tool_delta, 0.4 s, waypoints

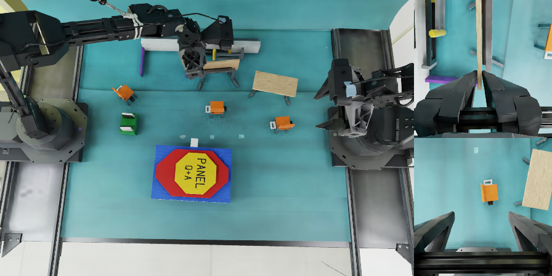R 273 648 215, -48 88 2, 3 0 100, 66. L -16 768 403, 26 97 1, 9 -1 -100, 5. Camera 869, 0 97 22, 100 0 0

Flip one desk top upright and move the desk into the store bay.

R500500500500500500501 L503499458502502527495
